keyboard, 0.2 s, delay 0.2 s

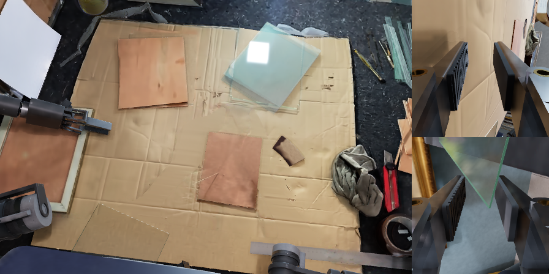R -148 959 84, -88 46 8, 46 89 -4, 27. L -274 930 480, 89 45 -3, 45 -89 -2, 23. Camera 975, 0 90 44, 100 0 0

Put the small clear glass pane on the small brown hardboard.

R> d2 x27
